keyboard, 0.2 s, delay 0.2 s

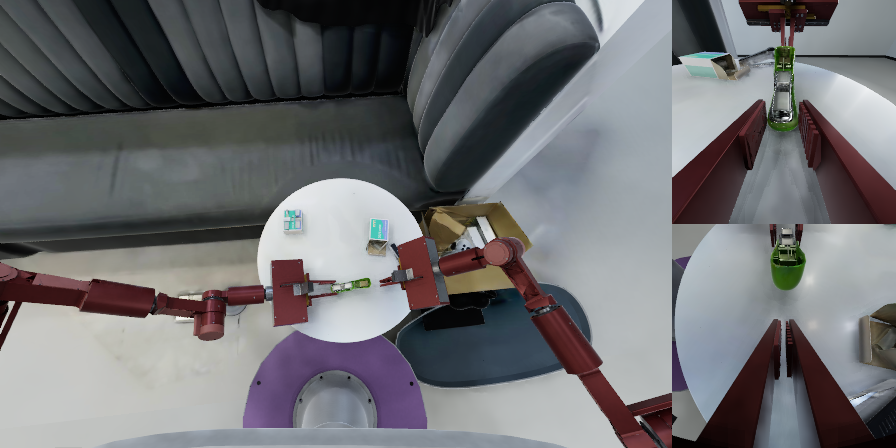R 136 792 137, -64 77 -7, -11 0 99, 3. L -12 801 123, 95 30 12, 13 0 -99, 26. Base. Head 0 69. Camera 824, 0 93 36, 100 0 0

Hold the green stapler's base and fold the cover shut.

R> a14 f3 s1 x2 L> x26
